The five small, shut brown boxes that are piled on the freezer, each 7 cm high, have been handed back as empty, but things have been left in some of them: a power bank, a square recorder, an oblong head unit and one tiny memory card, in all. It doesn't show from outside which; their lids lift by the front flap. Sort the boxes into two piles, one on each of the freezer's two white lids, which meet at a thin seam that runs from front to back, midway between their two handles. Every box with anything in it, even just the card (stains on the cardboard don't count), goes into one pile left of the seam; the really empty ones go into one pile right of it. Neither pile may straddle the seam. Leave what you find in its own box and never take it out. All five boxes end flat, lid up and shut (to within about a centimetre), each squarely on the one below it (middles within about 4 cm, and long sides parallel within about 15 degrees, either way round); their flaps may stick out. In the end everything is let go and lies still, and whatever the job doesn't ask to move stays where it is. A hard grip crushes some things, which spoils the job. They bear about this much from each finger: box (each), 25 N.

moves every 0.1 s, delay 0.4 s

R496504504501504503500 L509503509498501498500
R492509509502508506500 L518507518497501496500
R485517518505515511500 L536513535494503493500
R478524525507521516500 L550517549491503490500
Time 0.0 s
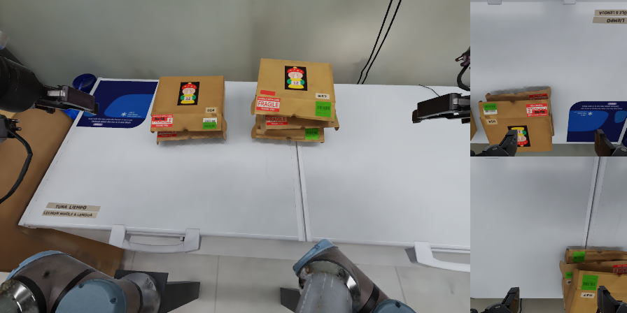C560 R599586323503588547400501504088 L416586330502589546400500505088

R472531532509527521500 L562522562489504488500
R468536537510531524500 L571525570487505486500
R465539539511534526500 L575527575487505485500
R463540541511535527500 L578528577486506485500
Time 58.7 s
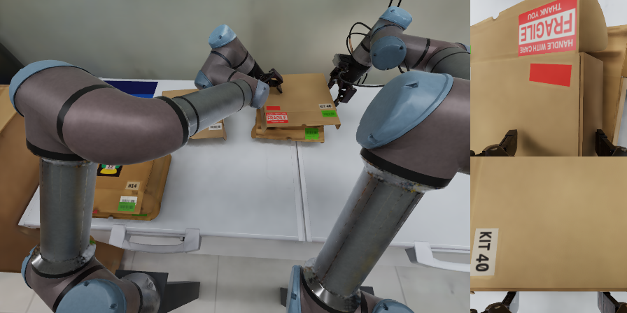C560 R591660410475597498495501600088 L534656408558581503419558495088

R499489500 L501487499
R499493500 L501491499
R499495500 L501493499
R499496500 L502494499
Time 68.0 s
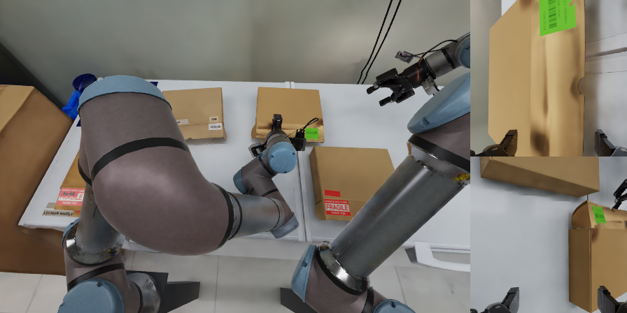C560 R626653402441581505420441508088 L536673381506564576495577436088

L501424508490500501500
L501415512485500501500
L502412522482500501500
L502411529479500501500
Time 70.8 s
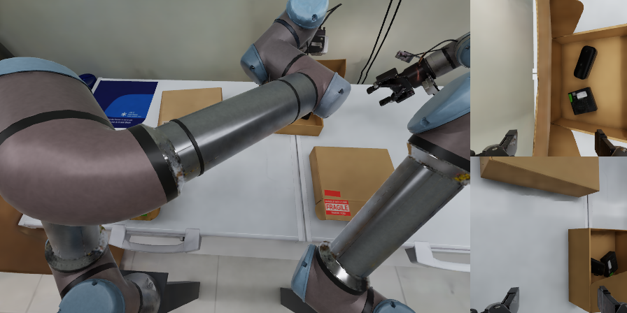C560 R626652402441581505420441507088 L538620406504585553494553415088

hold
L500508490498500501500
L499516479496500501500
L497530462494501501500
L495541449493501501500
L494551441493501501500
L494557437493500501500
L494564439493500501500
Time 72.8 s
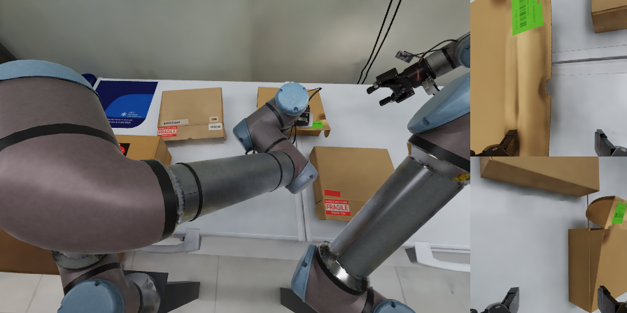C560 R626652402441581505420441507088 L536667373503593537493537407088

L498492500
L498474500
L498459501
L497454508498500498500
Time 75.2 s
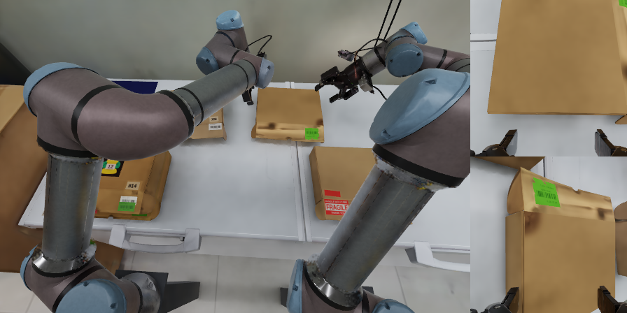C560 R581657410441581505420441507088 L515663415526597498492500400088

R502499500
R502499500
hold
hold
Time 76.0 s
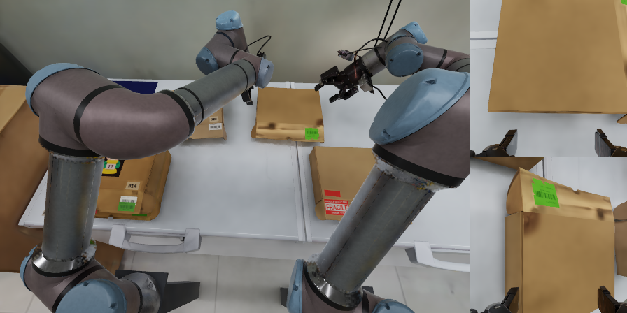C560 R581656410441581505420441507088 L515664416526597498492500400088

R498524500 L501519499
R496540500 L502533498
R495555499 L503545498
R492555499 L505544498
R491550499 L507540498
R486537499 L512529497
R481526500 L516520497
R483517500 L514513497
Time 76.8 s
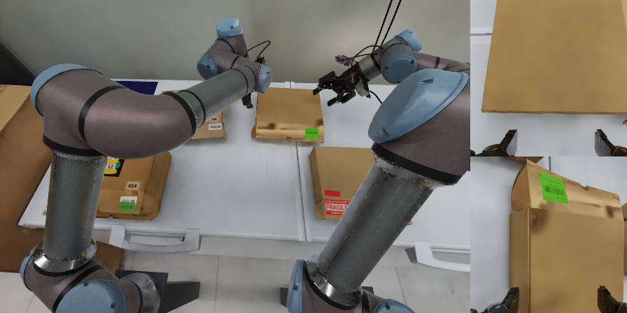C560 R581663410441581506420441507088 L515670416526597498492500400088

R487511500 L511508498
R492507499 L507504499
R495505499 L504502500
R497504499 L502501500
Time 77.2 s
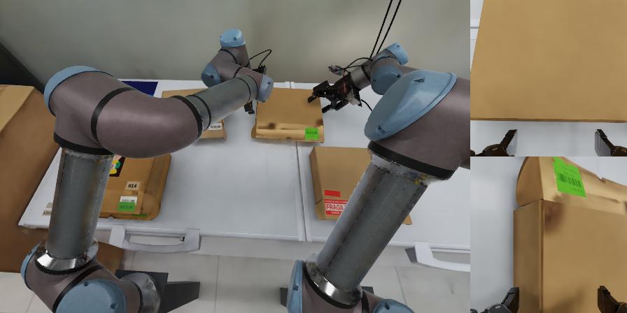C560 R578673410441581506419441507088 L517678415526597498492500400088

R498503499
R498503499
hold
hold
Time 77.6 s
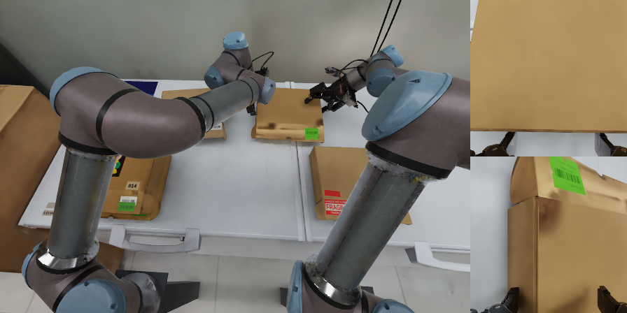C560 R576674410441581506419441507088 L519679415526597498492500400088

hold
R498500499 L502500500
R497500500 L503500500
R497499500 L503499500
R498498500 L503498499
R498493500 L503493499
R498488499 L503488499
R498480499 L503480499
R498472500 L503472499
R498468501 L503467500
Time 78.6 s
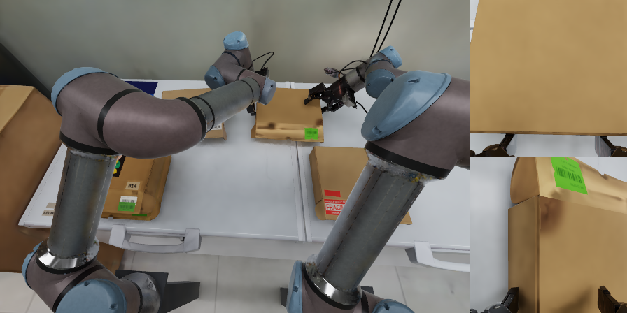C560 R576675410441581506420441508088 L519679415525597498492500400088

R498468501 L503467499
R498474501 L503474499
R498481501 L503480499
R498487501 L503486499
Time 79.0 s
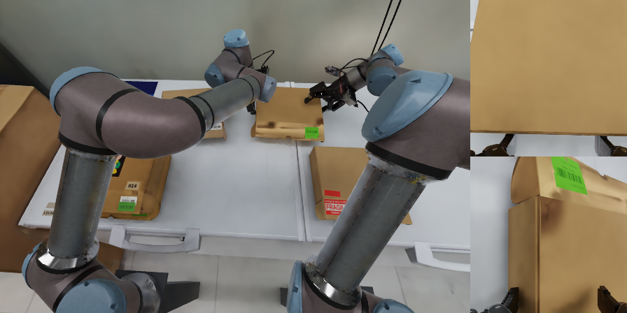C560 R576672410441581505420441508088 L519677415525597497492499400088

R498491501 L503490500
R498493501 L503492500
R498494501 L503494500
R498494501 L503494500
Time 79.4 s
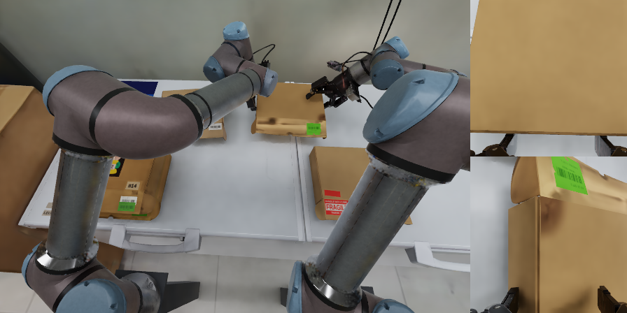C560 R576667410441581505420441508088 L519671415525597497492499400088

R498494501 L503494499
R498494501 L503495499
R498482501 L503483499
R499471501 L503471499
R499449501500499500500 L503449499
R499432501 L503431499
R498418501 L502418499
R498410500 L502410498
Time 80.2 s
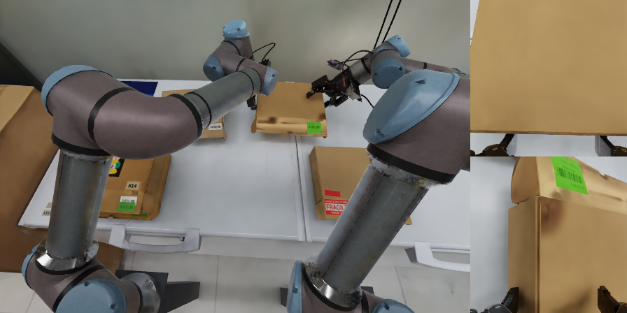C560 R576665410441581505420441508088 L519670415525597497492499400088

R491415497 L495415495
R484423493 L488423491
R468437485501499500500 L471437483
R454448479 L457448477
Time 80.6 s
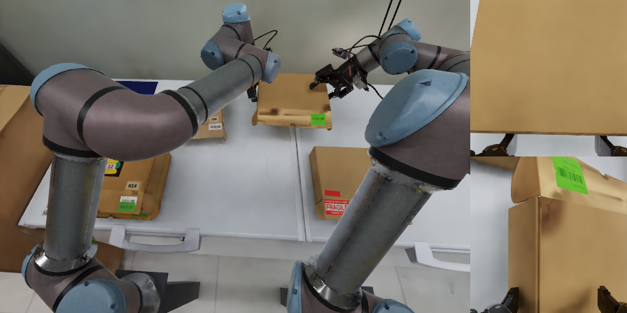C560 R576652410441581504420441508088 L519657415525597497492499400088

R438461472 L442462470
R427472466 L430474464500499499500
R419481463 L423484460
R415487461 L419490458
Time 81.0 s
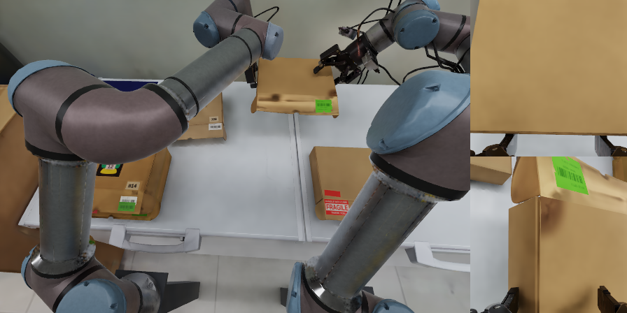C560 R573635409441581504419441508088 L516639413525597498492500400088

R413491459501499500500 L416493457
R412494459 L415495456
R412495458 L415496456
R412495458 L415497456
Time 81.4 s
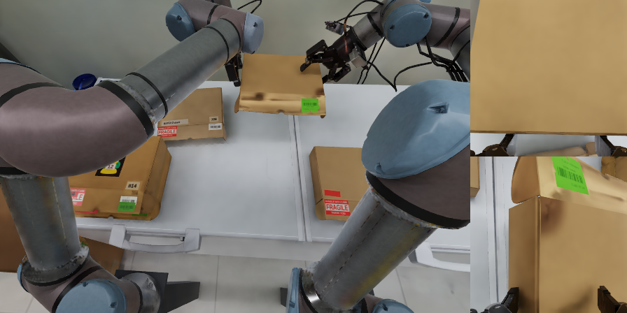C560 R557628401441581504419441507088 L500632406525597498493500400088

R412495458 L415498456
R412495458 L415498456
R412495458501499501500 L415498455
R412495458 L415498455500499499500
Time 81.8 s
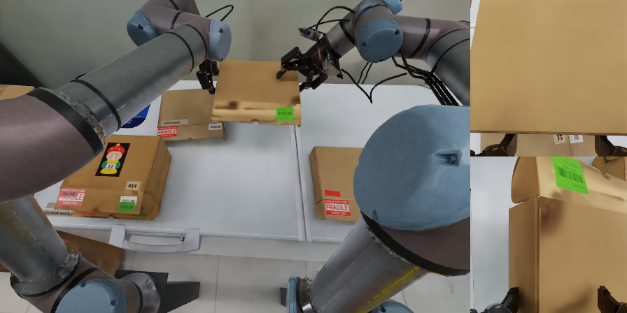C560 R537627391442581504419442507088 L480631396525597498493500400088

R412495458 L415498455
R412495458 L415499455
R412495458 L415499455
R412495458501499500500 L415499455
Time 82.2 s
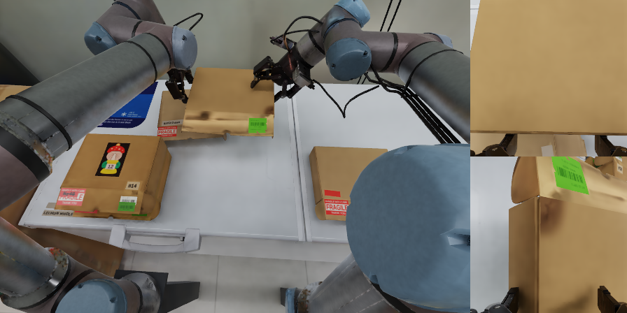C560 R516627381442581504419442507088 L459631385525597498494500400088

R412495458 L416499455
R413495458 L416499455
R413495458 L416499455
R413495458 L416499455
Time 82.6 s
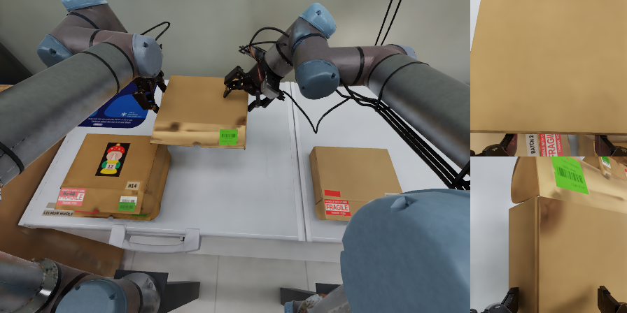C560 R495627371441581504419441506088 L438631375525597498494500400088

R413496459501499501500 L416499455
R412497459 L416499455500499500500
R412497459 L416499455
R412496459 L415499455
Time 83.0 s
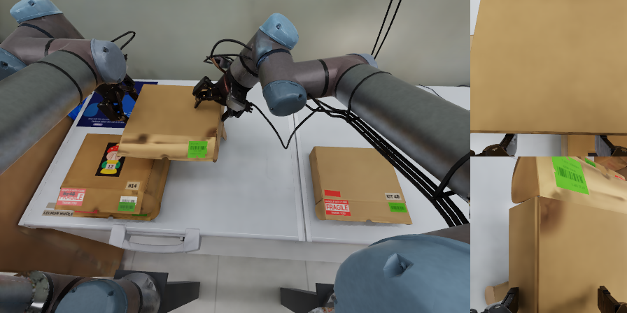C560 R475627361442581503419442506088 L418631364525597499494500400088

R412496459 L415500455
R412497459500499501500 L415501455
R418500462 L421504458
R424502465 L427506461
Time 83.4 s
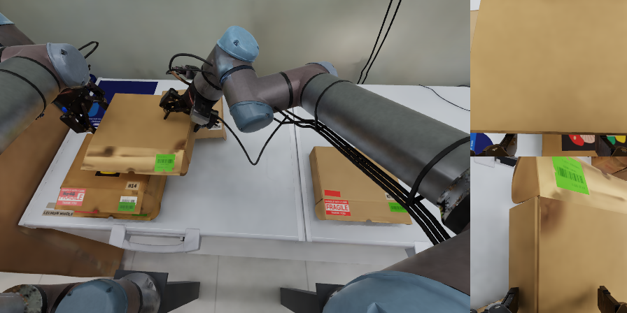C560 R454627350442581503419442505088 L397630354525597499495500400088

R443509474 L446513471
R460514482 L463519479
R476517490 L479522487
R487519495 L489525492
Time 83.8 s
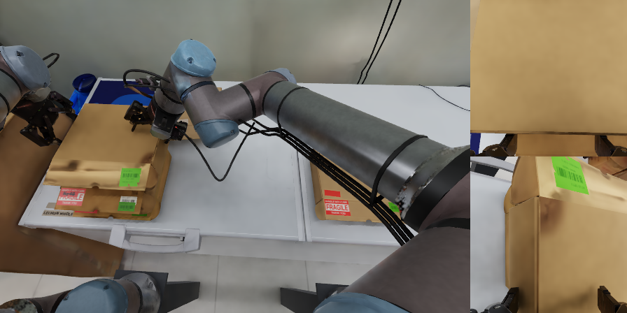C560 R434628340442581503419442505088 L377631343525597499495500400088

R493520498 L495525494
R497521499 L498525496
R498515500 L500519497
R499509501 L501514497
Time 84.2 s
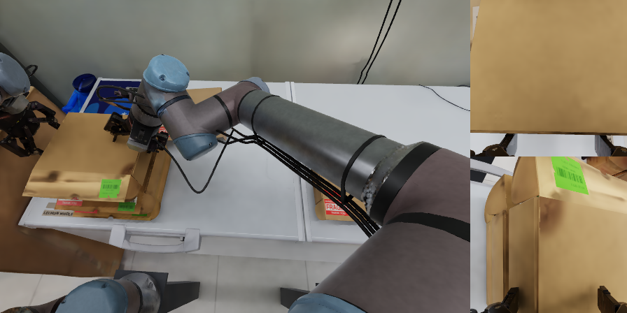C560 R423631335442581502419442505088 L366634338525597499495500400088

R499504501 L501508497
L501505497
R499498501 L501503498
R499497501 L501502498
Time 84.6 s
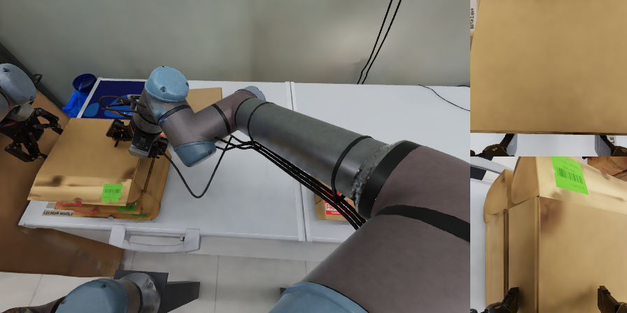C560 R422637334441581502419441505088 L365640338525597499495500400088

R499497501 L501501498
R499497501 L501501498
R499497501 L501501498
R506494501 L494498498
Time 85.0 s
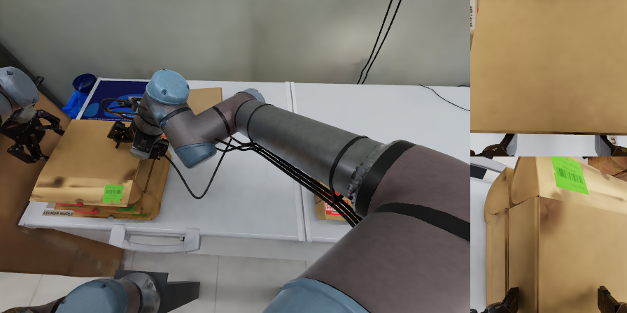C560 R422638334441581502419441505088 L365641337525597499495500400088

R513492500 L487495498
R516478500 L485478499
R518464501 L483462499
R516456502 L488453503501501499500
R515451503501502500500 L493449506501503499500
R517459509502507501500 L504452519505509498500
R521470514503513502500 L514457532508515496500
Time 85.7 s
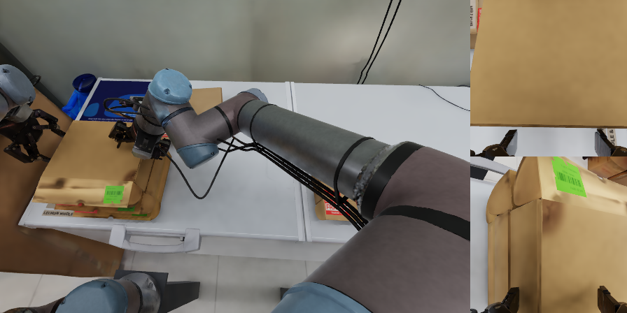C560 R424637334441581502419441505088 L363640337525597499495500400088

R529487523504522503500 L527466550512523495500
R536502529505529504500 L537474564515530493500
R541514535505534504500 L544482575518535492500
R545522539506538505500 L549487581520538492500
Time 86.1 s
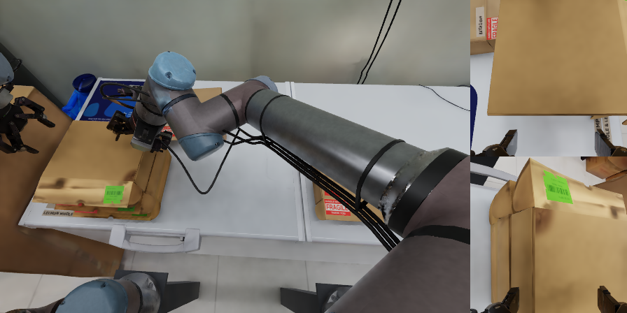C560 R427627334441581503419441506088 L361629340526596499492501400088

R547528540506540505500 L550494584521540491500
R548531541506541506500 L551500584521540491500
R548533540506542506500 L549513580521541491500
R548536540506542506500 L546525575521541491500
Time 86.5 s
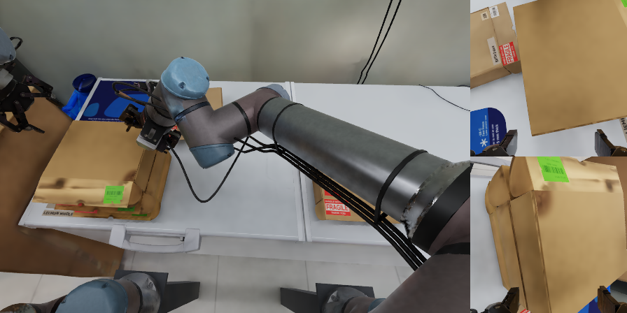C560 R435627341442579519424439521088 L368622354531595504471514405088

R546539538506543506500 L543539569521541491500
R545540537506543506500 L540550565521541491500
R543542535506542506500 L537560560521540491500
R543543534506542506500 L535567557521540491500
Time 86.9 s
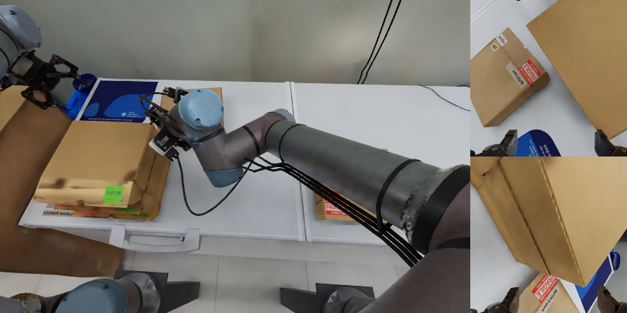C560 R445635350448575541437434542088 L380622374540591508443532424088

R542545533506542506500 L530563548519536492500
R541546532506542506500 L525558540517531493500
R536543528506538505500 L520547531513525495500
R531538525505533504500 L515538524510520496500
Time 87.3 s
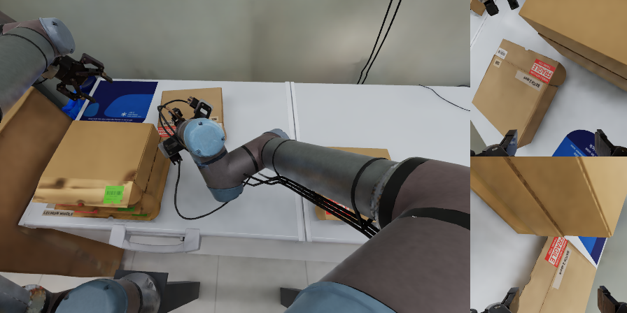C560 R456645359463571560458430558088 L389633391550586508425548454088

R522526518504523503500 L510526516507513497500
R514515512503515502500 L506516510504508498500
R508507507502508501500 L503509505502504499500
R504502504501504500500 L502504502
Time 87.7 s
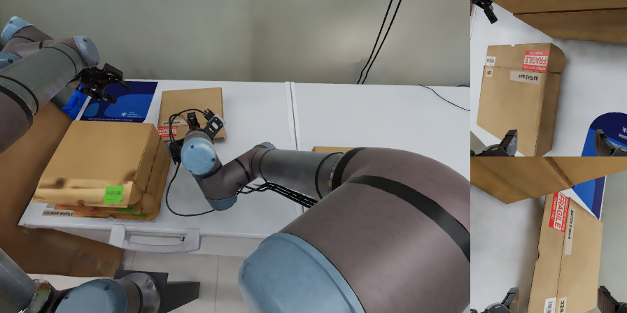C560 R465657367483567572483426565088 L395647401557582506419557483088

R502499503
R501498503
R501498502
R500499501
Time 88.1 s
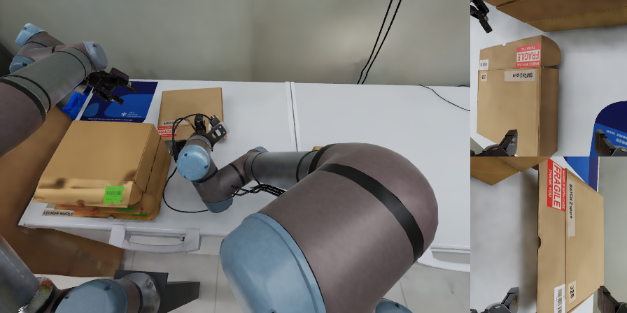C560 R469662370493565576494424565088 L397652404558581505419559493088

R500499501
hold
hold
R500511505
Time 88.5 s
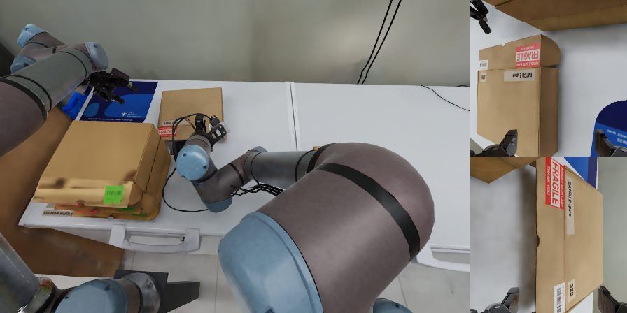C560 R469662370494565576495424564088 L397652405559581504419559493088

R500522510
R499532519
R498538525
R498533533
R497526539
R498513536
R498502531
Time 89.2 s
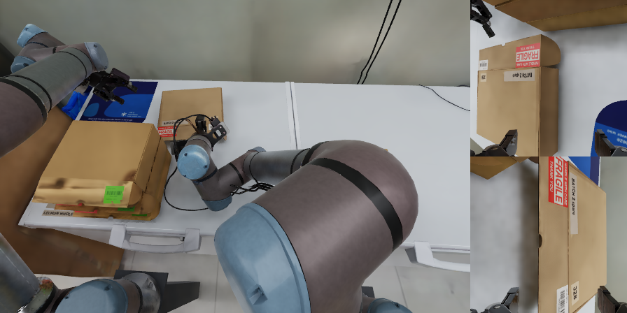C560 R469666373494565576495424564088 L398652405559581504419559493088

R499487520
R500474511
R500458506497500500500
R500441504495500500500
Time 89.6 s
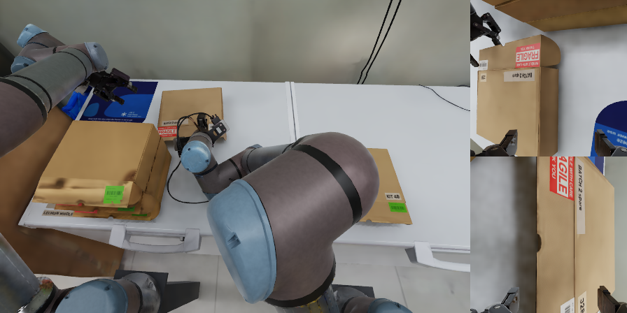C560 R468672381494564576495424564088 L398652404559581504419559493088

R499428508490500500500
R499418512486500500500
R499413521482500500500
R499411528480500499500
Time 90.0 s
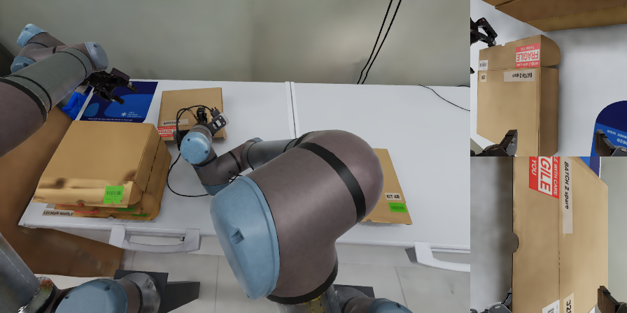C560 R468668385494565576494424565088 L398652404559581504419559493088

R499413538478500499500
R498416546478500499500
R498422555478500499500
R497427561479500499500
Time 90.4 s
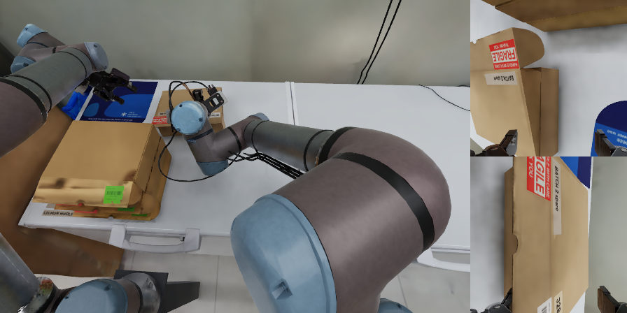C560 R468650388495573568494432573088 L398652404559581504419559493088

R498441562482500499500
R498449561486500499500
R498458557490500500500
R498465553494500500500
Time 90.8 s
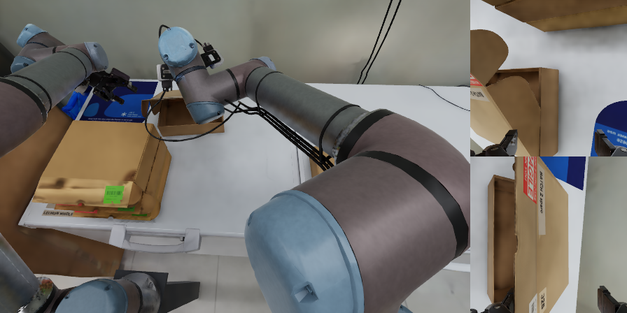C560 R466630399496584554493446584088 L398652404559581504419559493088

R499481527
R500495503500500500500
R502510475
R503521455502500500500
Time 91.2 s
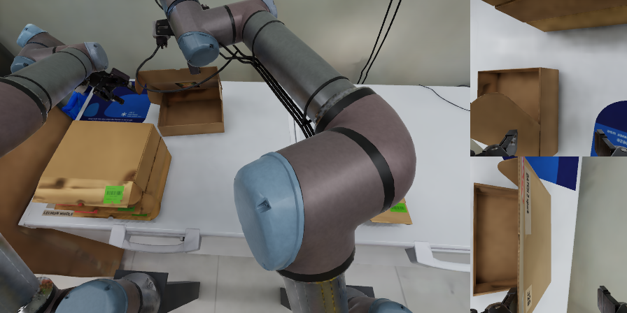C560 R465616415497590543493457590088 L398652404559581504419559493088

R503520449503500500500
R503520450503500500500
R503515463
R502509476
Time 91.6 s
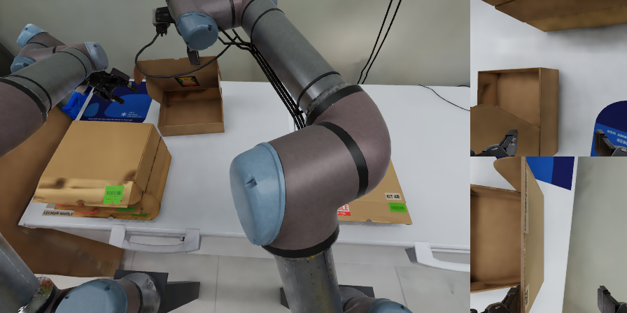C560 R465614418497591541492459591088 L398652404559581504419559493088

R501504486
R500501493
R500500496
R499499498
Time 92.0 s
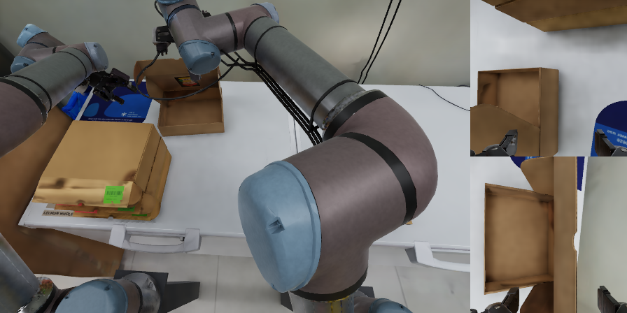C560 R466619407497590543492457590088 L398652404559581504419559493088

hold
hold
hold
hold
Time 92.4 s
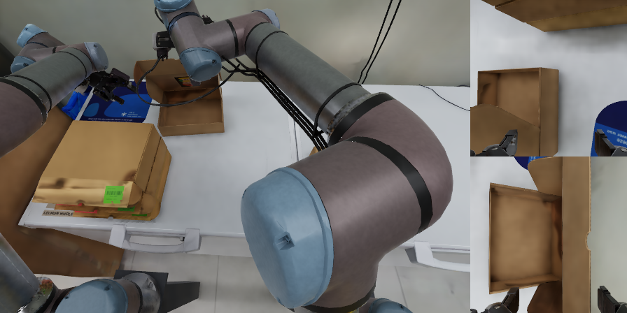C560 R467620404497590543492456590088 L398652404559581504419559493088

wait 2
R501508490499500500500
R502515479497500500500
R503528462496500500500
R503539449495500500500
R504549442495500500500
R504557438496500500500
R504564441496500500500
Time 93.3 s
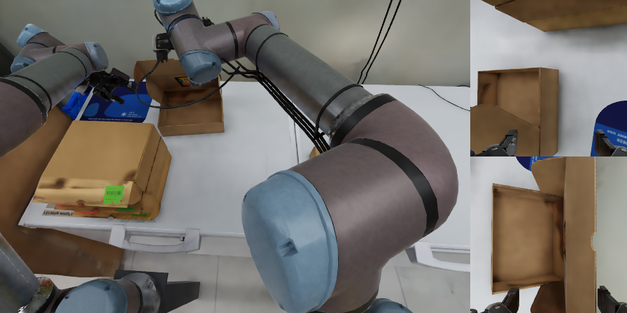C560 R467621402497590543492457590088 L398652404559581504419559493088

R504570444497500500500
R504575451497500500500
R503579457
R503580465497500500500
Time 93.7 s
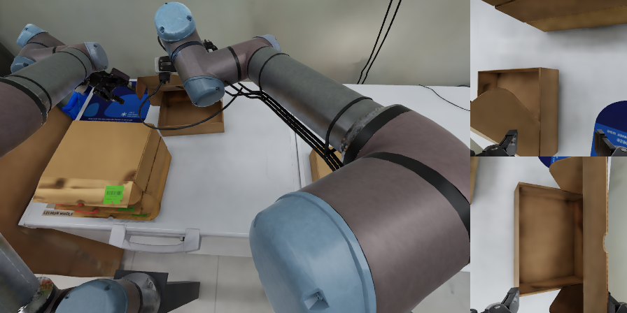C560 R468632389497592539492460592088 L398652404559581504419559493088

R502580472
R502574480497500500500
R501566486
R501557491
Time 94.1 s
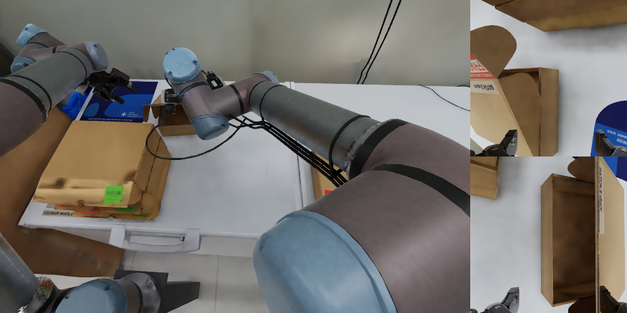C560 R469649377497593538493462592088 L398652404559581504419559493088

R501551495498500500500
R501538497
R501526498
R501506498
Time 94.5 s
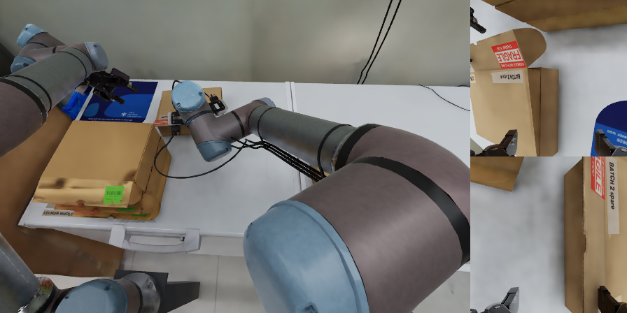C560 R469666372497593536493464593088 L398652404559581504419559493088

R501490499
R502469500
R502452502499500500500
R506448512497499502500
